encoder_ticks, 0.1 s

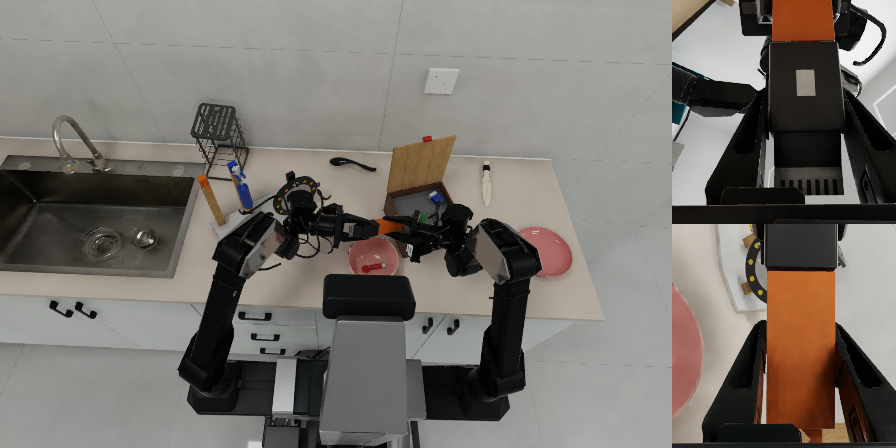R joints 16 124 -38 -72 56 -72, 368 -93 191, 30 95 -10, 50 -6 87, 34. L joints -31 130 -59 -64 -63 -112, 337 -29 214, -7 -100 -4, 49 -6 87, 37. Camera -172 47 1051, 53 0 -85, 2 -100 2
2230,3462,1621,1231,2690,1226,34,1695,3531,1371,1316,1330,771,37

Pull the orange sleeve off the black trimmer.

2177,3477,1608,1252,2721,1205,0,1701,3530,1373,1312,1325,770,0
